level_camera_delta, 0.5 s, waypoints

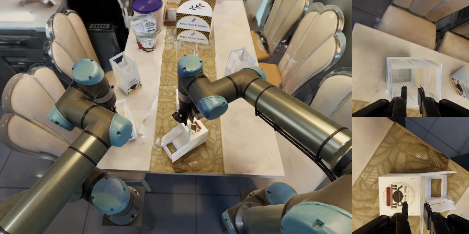R 38 738 448, 0 100 0, -85 0 -53, 27. L -267 701 479, -7 96 26, -23 -27 93, 19. Camera 942, -1 85 53, 100 2 0

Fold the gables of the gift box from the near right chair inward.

R525490515496499506499 L500500500500500500501
